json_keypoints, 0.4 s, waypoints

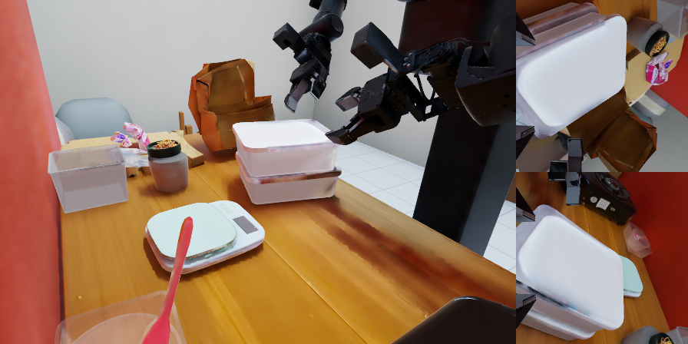R 203 -182 176, 58 63 -51, 33 -76 -56, 71. L 243 -9 176, 23 -83 -51, -64 -53 56, 76. Camera 659 462 341, -42 -81 -41, -89 46 2
{"right": {"points": [133.3, -258.4, 237.1, 188.4, -148.1, 201.9, 218.6, -216.6, 150.9]}, "left": {"points": [215.5, 90.0, 237.2, 212.7, -34.7, 203.3, 274.0, 15.8, 148.9]}}

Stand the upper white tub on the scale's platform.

{"right": {"points": [137.6, -258.6, 230.7, 192.6, -147.7, 196.3, 223.3, -217.1, 144.5]}, "left": {"points": [219.2, 88.3, 229.1, 216.5, -36.2, 195.1, 277.4, 13.7, 141.2]}}
